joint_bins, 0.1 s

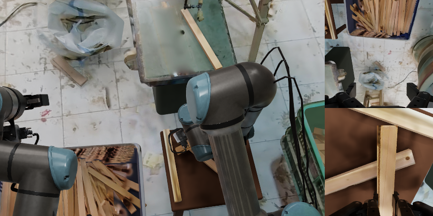R joints 99 -37 123 -178 -105 82, 454 -163 -228, 7 -25 -97, 96 30 -1, 26. L joints 73 -127 112 -102 -82 -15, 366 367 411, 47 0 -88, 0 100 0, 87. Camera -167 101 1347, 44 -7 -89, -16 -99 0

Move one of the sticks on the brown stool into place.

127 129 123 134 128 134 43 128 128 128 128 128 128 254
